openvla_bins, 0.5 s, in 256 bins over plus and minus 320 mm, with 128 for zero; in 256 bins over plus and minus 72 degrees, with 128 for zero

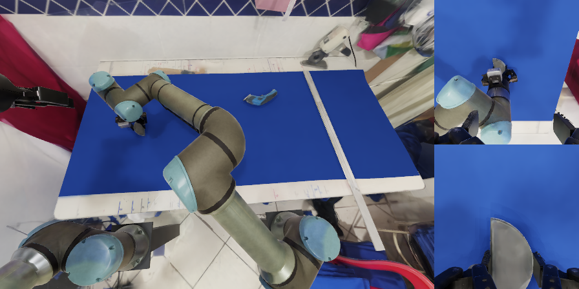R -405 -91 840, -4 41 91, -97 20 -13, 49. L -416 -102 414, -7 -6 100, -100 5 -6, 88. Camera 763, 4 -41 -91

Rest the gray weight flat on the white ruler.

136 110 105 128 128 128 27 128 128 128 128 128 128 255
